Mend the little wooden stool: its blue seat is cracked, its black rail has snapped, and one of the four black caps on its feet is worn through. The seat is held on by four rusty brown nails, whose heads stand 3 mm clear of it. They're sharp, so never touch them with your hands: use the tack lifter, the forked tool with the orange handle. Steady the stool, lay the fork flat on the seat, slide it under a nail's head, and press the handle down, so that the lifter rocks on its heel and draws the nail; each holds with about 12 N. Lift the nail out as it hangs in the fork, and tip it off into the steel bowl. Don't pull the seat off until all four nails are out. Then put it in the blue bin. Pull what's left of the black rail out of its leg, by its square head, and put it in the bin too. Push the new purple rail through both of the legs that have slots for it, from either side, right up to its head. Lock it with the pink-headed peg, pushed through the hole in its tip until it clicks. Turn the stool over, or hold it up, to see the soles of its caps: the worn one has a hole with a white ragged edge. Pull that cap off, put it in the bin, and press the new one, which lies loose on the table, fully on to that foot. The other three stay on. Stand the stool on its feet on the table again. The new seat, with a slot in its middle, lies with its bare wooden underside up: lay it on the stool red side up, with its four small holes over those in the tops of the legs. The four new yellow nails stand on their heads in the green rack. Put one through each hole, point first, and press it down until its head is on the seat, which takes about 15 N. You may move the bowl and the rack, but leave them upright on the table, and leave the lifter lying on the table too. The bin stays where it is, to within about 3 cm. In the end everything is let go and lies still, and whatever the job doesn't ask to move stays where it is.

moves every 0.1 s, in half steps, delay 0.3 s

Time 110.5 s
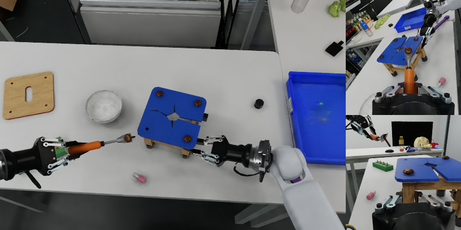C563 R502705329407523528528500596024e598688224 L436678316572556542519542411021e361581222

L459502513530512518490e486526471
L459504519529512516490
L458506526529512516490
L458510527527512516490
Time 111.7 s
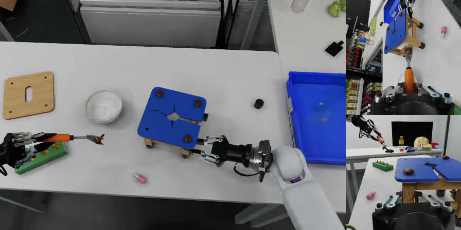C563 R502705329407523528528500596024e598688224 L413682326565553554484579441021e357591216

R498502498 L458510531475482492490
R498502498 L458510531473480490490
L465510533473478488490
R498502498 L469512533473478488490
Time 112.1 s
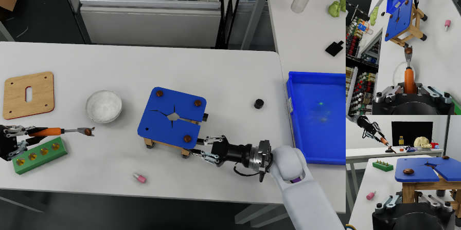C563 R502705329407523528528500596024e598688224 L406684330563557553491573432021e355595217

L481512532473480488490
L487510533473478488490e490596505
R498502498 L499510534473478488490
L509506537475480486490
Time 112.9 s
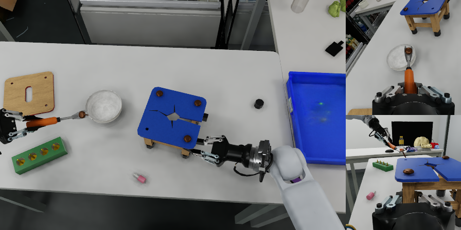C563 R502705329407523528528500596024e598688224 L399692341558570542526533409021e353628223

L520510520483488491490
L511506511490494495490e512524519
L509506509492494497490
L509506509492492497490
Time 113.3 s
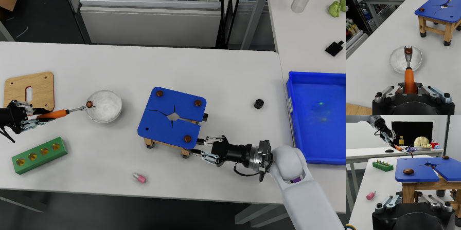C563 R502705329407523528528500596024e598688224 L404693347558572539540517410021e357643229

L513506511492494497490
L511508509490494497490
L511508509490494495490
R498502498 L511508509492494495490
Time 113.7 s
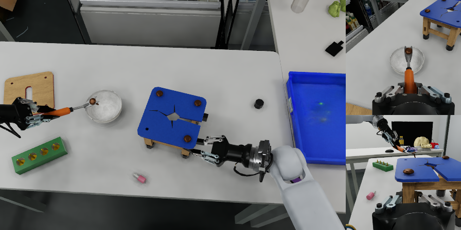C563 R502705329407523528528500596024e598688224 L407694349558572537545509411021e359647233

R498502498 L506506505494496497490e501494510
L502504502e496490504
L496502500
hold
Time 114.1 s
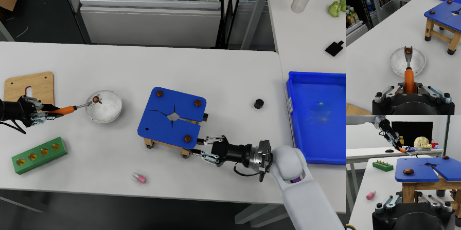C563 R502705329407523528528500596024e598688224 L409695351559573534549501413021e361649237

hold
hold
hold
R498502498
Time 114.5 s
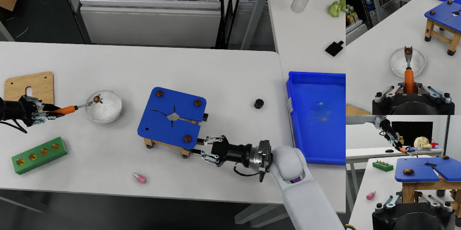C563 R502705329407523528528500596024e598688224 L409695351559573534549501413021e361648238

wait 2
L498494506497506514490
L497488514496514528490
L506476524498518530490
R498502498 L508480521496518528490
L510480521494518529490e517466563
L510480523494518531490e517456563
L510484521497518532490
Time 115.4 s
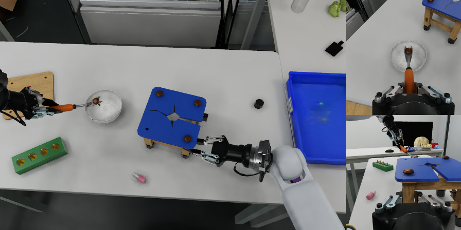C563 R502705329407523528528500596024e598688224 L408694353548583528542506409021e363647245

L514486521497518532490
R498502498 L518486521495518533490
R498502498 L518486521495518533490
L515488517495518533490
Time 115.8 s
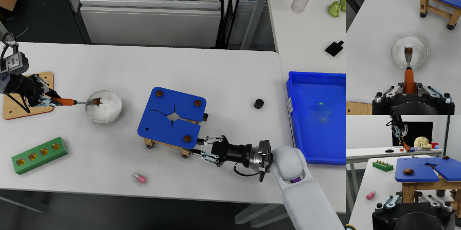C563 R502705329407523528528500596024e598688224 L409690358529594518527511404021e367638259

L517492517495518533490
R498502498 L519492516495518535490
L519494516495518535490
R498502498 L511496509496512520490
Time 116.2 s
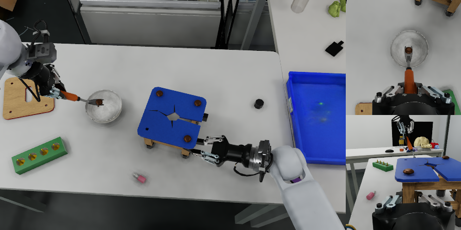C563 R502705329407523528528500596024e598688224 L412687361512598513514512402021e372628268

L500500502498504506490
L488494499500496494490
L488488497499494488490
L483476491500490480490e476480474
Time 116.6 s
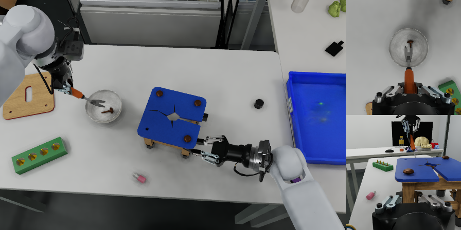C563 R502705329407523528528500596024e598688224 L416685364493599510500510400021e379615277

L485470483500488472490e467476463
L504468472502486478490
L535474461503488482490
L544482468501496488490
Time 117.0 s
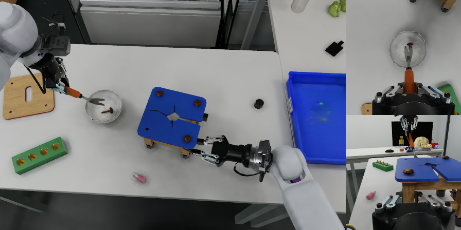C563 R502705329407523528528500596024e598688224 L414682362505599509507508401021e376614274

L542484469503496490490e482480475
L551484462503494488490e479478470
L551484456503494492490
L555486455503494492490
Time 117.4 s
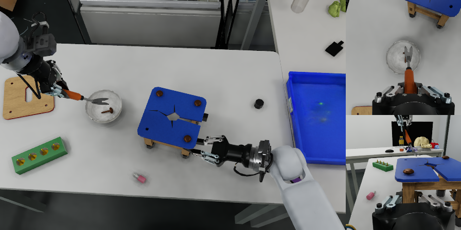C563 R502705329407523528528500596024e598688224 L419677356517598511517508402021e370613267

L560482453503494488490
L559482455503494488490
L544492452502492494490e507388463
L544500448502494494490
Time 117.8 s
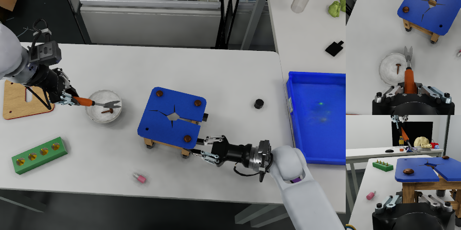C563 R502705329407523528528500596024e598688224 L430674348524596514524508403021e366608260

L546500450501494492490
R498502498 L550504452501494492490e506450475
L554508451503494492490
L554510449501494492490
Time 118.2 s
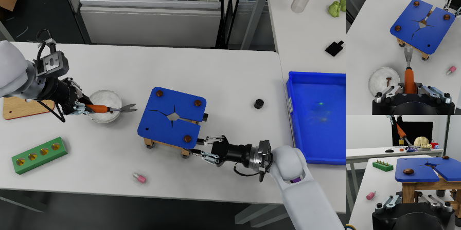C563 R502705329407523528528500596024e598688224 L442671340532593518531508405021e367592254

L554510447499496492490e503480486
L556510449501498492490
L556512449501500492490
L554510451496504494490e513478507
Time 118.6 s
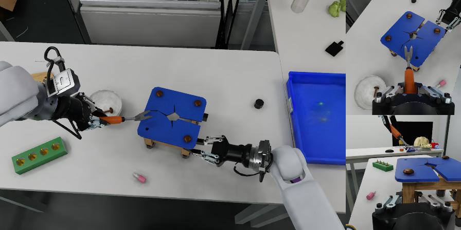C563 R502705329407523528528500596024e598688224 L452672331538590522537507407021e367586250

L549508458494508498490e527462516
L538508469496510500490
R498502498 L532508471496508500490
R498502498 L524506478e527462510
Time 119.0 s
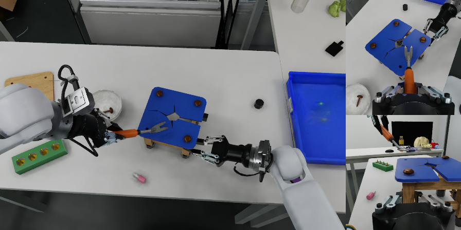C563 R502705329407523528528500596024e598688224 L463674322542588521538504407021e368583249

L519510486e533456509
L509516493500504502490
L509518493
L510516495e531466512
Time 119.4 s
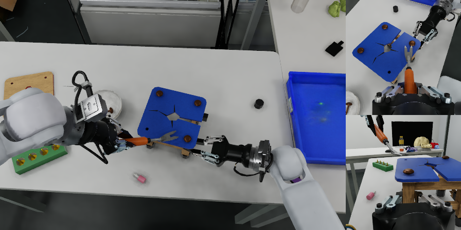C563 R502705329407523528528500596024e598688224 L469674318544588517534501406021e372578252

L510514495e539456511
R498502498 L504514496
L505514494498502502490
L506510496e523482508
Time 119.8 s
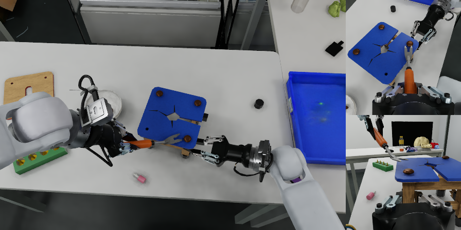C563 R502705329407523528528500596024e598688224 L471677317544588517533501406021e377572254

L506504498e518482505
hold
R498502498
R498502498
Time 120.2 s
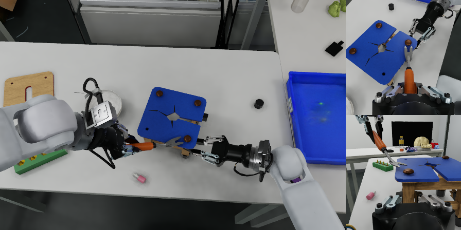C563 R502705329407523528528500596024e598688224 L472679316543589516532501405021e381568256

R498502498
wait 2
L504506500
L506514502
L514514501
R498502498 L520510504e538476519
L525504508e546470520
